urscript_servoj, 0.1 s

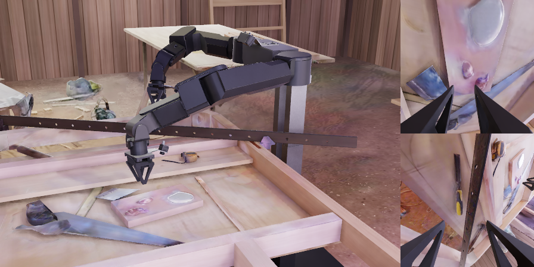R joints -92 65 101 -112 27 47 -27, 400 -255 180, 23 45 -86, 36 79 50, 76. L joints 90 -22 -123 53 -59 -37 63, 594 266 97, -1 14 -99, -19 97 14, 38. Camera 911 1683 785, -33 -88 -34, -94 35 0
servoj([-1.6124, 1.1424, 1.7705, -1.9586, 0.4735, 0.8137, -0.4645]) # right
rq_move(60) # right
servoj([1.5672, -0.3771, -2.1473, 0.9215, -1.0249, -0.6534, 1.0920]) # left
rq_move(158) # left

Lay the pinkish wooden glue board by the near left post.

servoj([-1.4917, 1.1131, 1.8045, -1.8872, 0.4914, 0.7165, -0.4032]) # right
rq_move(58) # right
servoj([1.5234, -0.3578, -2.0949, 0.8544, -1.0742, -0.6101, 1.1327]) # left
rq_move(154) # left
